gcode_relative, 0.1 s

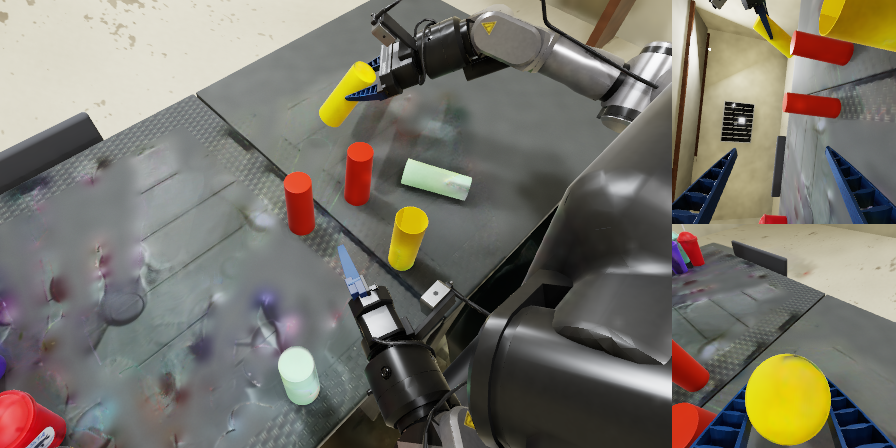R 561 -146 192, 65 54 -53, 66 -75 4, 53. L 271 141 182, 91 -39 -14, -21 -13 -97, 88. Camera 66 363 767, 40 -38 -84, -68 -74 1

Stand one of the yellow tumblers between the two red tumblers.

T1 G91 G1 X-5.6 Y23.9 Z-6.0 A-3.0 B1.7 C6.5 S35.9
T2 G91 G1 X-15.3 Y9.0 Z-1.4 A-7.9 B2.7 C4.6 S88.5
